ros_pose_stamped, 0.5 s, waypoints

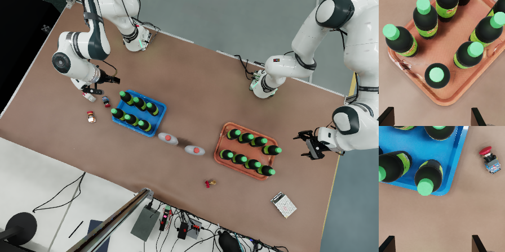R 424 -380 303, -23 -5 -97, 24 -97 0, 90. L 391 719 299, 15 -20 -97, -73 -68 3, 90. Camera 647 178 1193, -16 -5 -99, -36 93 1
right_pose: {position: {x: 0.4236, y: -0.3802, z: 0.3032}, orientation: {x: 0.986, y: 0.118, z: -0.120, w: 0.013}}
right_gripper: {position: 0.0898}
left_pose: {position: {x: 0.3912, y: 0.7194, z: 0.2992}, orientation: {x: 0.911, y: -0.394, z: 0.107, w: 0.062}}
left_gripper: {position: 0.0896}

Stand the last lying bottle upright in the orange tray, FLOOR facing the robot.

right_pose: {position: {x: 0.4237, y: -0.3804, z: 0.3030}, orientation: {x: 0.986, y: 0.118, z: -0.120, w: 0.012}}
left_pose: {position: {x: 0.3839, y: 0.7214, z: 0.3069}, orientation: {x: 0.917, y: -0.385, z: 0.096, w: 0.047}}
left_gripper: {position: 0.0894}
